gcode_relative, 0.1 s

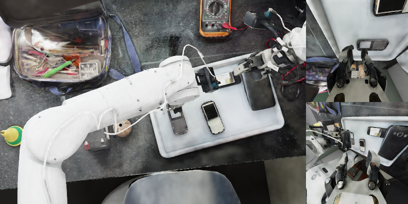R 425 -248 176, -6 59 -81, 10 -80 -59, 58. L 393 -64 43, 0 0 -100, -99 -16 0, 20. Camera 192 17 1148, 18 -2 -98, -11 -99 0

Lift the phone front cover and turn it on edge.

T1 G91 G1 X0.0 Y-0.4 Z-0.1 A0.0 B0.0 C0.0 S58.1
T2 G91 G1 X0.5 Y0.3 Z0.3 A0.1 B-0.1 C-0.1 S20.0
